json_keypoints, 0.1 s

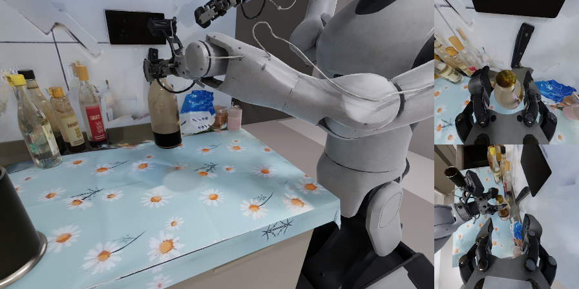R 381 -326 392, 83 -15 -54, -18 -98 0, 62. L 519 -320 252, 33 -92 -23, -94 -33 0, 67. Camera 651 400 366, -38 -81 -45, -91 41 3
{"right": {"points": [281.6, -308.1, 457.3, 388.0, -285.7, 392.1, 373.5, -366.2, 392.0]}, "left": {"points": [480.4, -209.9, 279.2, 478.4, -334.6, 252.0, 560.4, -305.6, 252.0]}}

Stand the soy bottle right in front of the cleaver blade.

{"right": {"points": [281.8, -308.2, 457.5, 388.1, -285.4, 392.1, 373.6, -366.3, 392.0]}, "left": {"points": [477.1, -199.4, 281.8, 474.8, -324.2, 254.2, 557.7, -294.7, 254.2]}}
